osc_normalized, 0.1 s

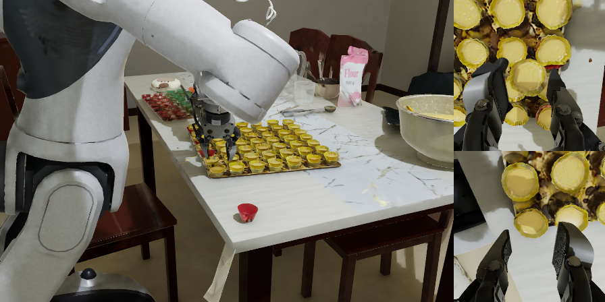R 265 -40 62, 9 33 -94, 97 -26 0, 46. L 316 178 79, -4 -33 -94, -99 11 0, 37. Camera -46 -941 450, 32 87 -37, 94 -35 0

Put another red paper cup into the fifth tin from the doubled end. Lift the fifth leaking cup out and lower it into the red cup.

[-0.008, -0.095, -0.001, -0.002, 0.009, -0.049, 0.27, -0.031, -0.082, 0.001, 0.000, 0.000, 0.000, 0.44]
